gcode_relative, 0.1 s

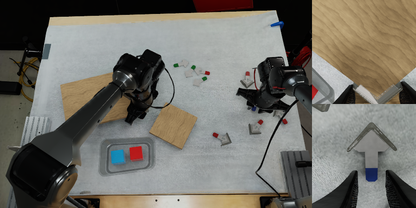R 311 -261 22, 0 0 -100, -39 -92 0, 29. L 294 98 82, 1 -1 -100, 87 -50 1, 44. Camera 18 48 837, 36 2 -93, -1 -100 -2

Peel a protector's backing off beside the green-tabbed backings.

T1 G91 G1 X-0.1 Y-0.1 Z-0.8 A0.0 B0.0 C0.0 S29.1
T2 G91 G1 X-0.6 Y-0.9 Z-2.1 A0.0 B0.0 C0.0 S0.0
